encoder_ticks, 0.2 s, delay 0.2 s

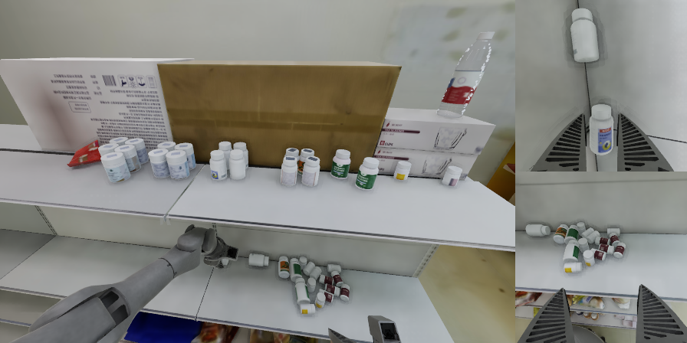R joints -100 0 6 -135 2 -44 5, 351 -258 131, 67 1 -74, -1 -100 -2, 119. L joints 21 22 45 -62 52 12 -46, 661 175 62, 46 -7 -89, -86 21 -46, 55. Base. Camera 58 24 855, 87 0 -50, 0 -100 0
914,2044,2112,507,2074,1549,2103,119,2288,2295,2556,1347,2641,2188,1524,55,0,0,2048

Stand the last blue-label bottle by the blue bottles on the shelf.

914,2044,2112,507,2074,1549,2103,119,2220,2216,2578,1564,2634,2120,1620,56,0,0,2048
